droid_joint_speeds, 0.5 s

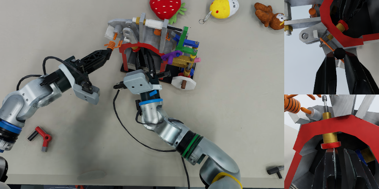R joints -47 -25 56 8 16 1 -43, 403 -42 136, 96 17 23, 5 -89 45, 12. L joints -38 60 -25 2 36 -26 -5, 375 47 165, 62 -78 -7, 3 12 -99, 12. Camera 80 -42 663, 36 0 -93, 0 -100 0

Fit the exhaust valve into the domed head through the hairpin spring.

[0.00, 0.00, 0.00, 0.00, 0.00, 0.00, 0.00, 0.86, 0.01, 0.00, 0.00, -0.01, 0.00, 0.00, 0.00, 1.00]
